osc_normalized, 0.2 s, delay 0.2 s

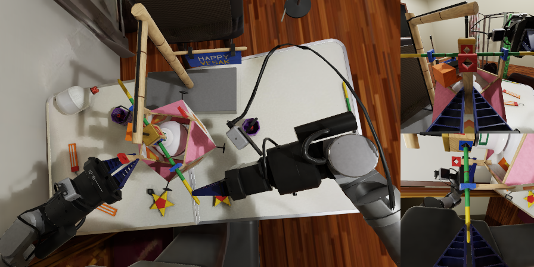R 221 -97 401, -20 97 -16, 12 -14 -98, 8. L 290 67 365, 58 -81 2, -81 -58 -1, 14. Camera 284 -201 903, 11 19 -98, 0 -98 -19

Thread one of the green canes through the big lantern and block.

[-0.006, -0.003, -0.003, -0.004, 0.002, 0.008, 0.89, 0.000, 0.000, 0.000, 0.000, 0.000, 0.000, 1.00]
